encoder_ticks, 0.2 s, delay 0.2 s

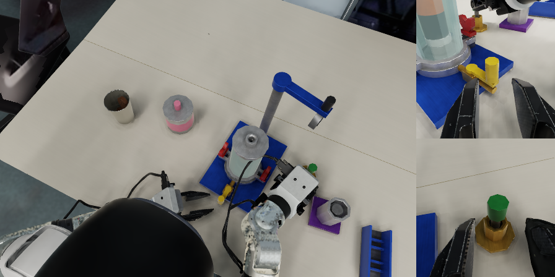R joints -24 -1 14 -14 22 39 -46, 362 -118 64, 90 -22 -37, -24 -97 1, 40. L joints 10 44 -30 -28 -17 -6 -6, 204 35 52, 68 -72 -17, -73 -69 0, 27. Camera 92 -37 697, 34 21 -92, 52 -85 0
1779,2033,2212,1884,2301,2496,1520,40,2158,2547,1701,1726,1851,1984,1985,27

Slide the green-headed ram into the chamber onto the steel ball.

1741,2024,2191,1959,2303,2456,1556,32,2158,2547,1701,1727,1851,1984,1985,28
